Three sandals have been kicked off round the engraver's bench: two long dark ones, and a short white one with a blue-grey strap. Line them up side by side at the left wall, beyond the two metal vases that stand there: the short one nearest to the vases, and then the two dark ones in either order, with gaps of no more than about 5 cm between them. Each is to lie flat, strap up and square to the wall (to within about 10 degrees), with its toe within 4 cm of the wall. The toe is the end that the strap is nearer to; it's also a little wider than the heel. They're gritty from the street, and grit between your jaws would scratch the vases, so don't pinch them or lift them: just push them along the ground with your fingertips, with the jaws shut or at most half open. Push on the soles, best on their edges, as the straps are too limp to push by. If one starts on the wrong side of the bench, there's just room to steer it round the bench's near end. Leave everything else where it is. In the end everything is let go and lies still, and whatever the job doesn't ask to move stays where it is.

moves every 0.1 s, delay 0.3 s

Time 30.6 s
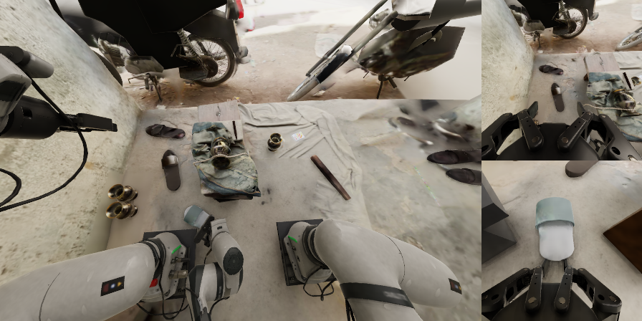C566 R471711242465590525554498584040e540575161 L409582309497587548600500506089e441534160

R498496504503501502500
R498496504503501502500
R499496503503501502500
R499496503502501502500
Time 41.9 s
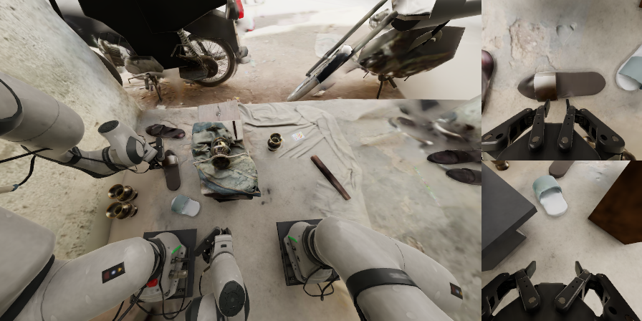C566 R479698232474592531572497569089e540552169 L391694327504600499527498404040e406530274

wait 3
L512501503
L525502506
L535503508
L542504510
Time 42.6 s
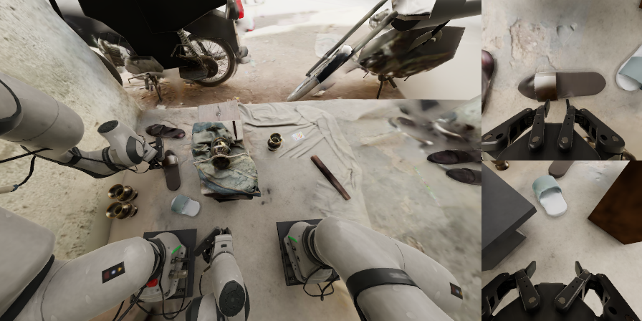C566 R479698232474592531572496569089e540552169 L391694327505600500527498404040e407530274

L545509510
L545513510
L545517510500497500500
L534516509500497500500
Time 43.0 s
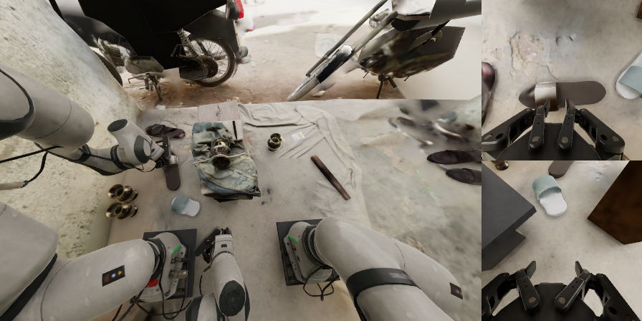C566 R479698232475592531572496569089e540552169 L400695330505600500525499403040e410531276

L527524509500497500500
L523532510500497501500
L516529508500497501500
L511532508499497501500
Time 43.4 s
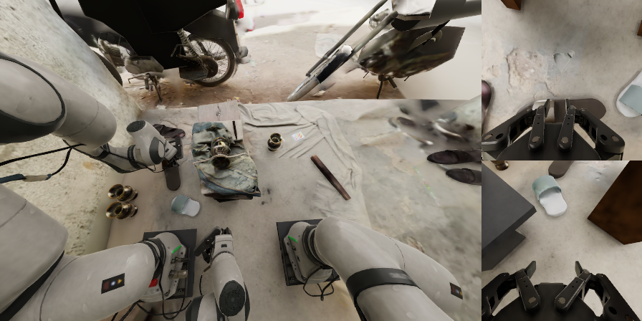C566 R479698232475592531572496569089e540552169 L414699332506600500524499403040e415533280

L505533509499497501500
L494528506500497501500
L486524502500497502500
L480516498500497502500
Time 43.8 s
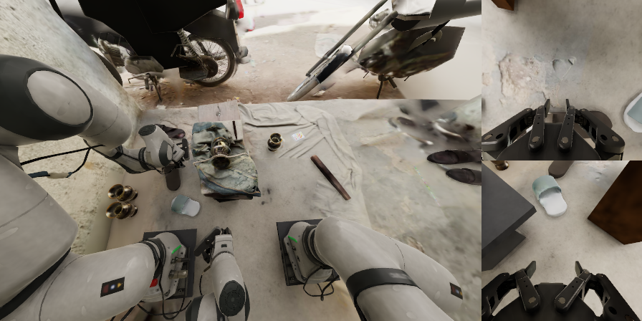C566 R479698232475592531572496569089e540552169 L419706334507600500525498403040e417540286

L476510496
L473504496
L471502496
L472501497499498501500
